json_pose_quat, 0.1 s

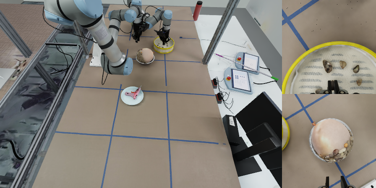R 322 8 211, 0 0 -100, -51 -86 0, 27. L 584 186 62, 0 0 -100, -82 57 0, 10. Camera 422 -1139 995, -3 58 -82, 100 6 0
{"right": {"position": [0.322, 0.008, 0.211], "rotation": [0.001, 0.964, -0.264, -0.001], "gripper": 0.027}, "left": {"position": [0.584, 0.186, 0.062], "rotation": [0.002, -0.461, 0.887, -0.001], "gripper": 0.010}}

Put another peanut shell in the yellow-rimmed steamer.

{"right": {"gripper": 0.028}, "left": {"position": [0.583, 0.185, 0.061], "rotation": [0.001, -0.460, 0.888, -0.001], "gripper": 0.000}}
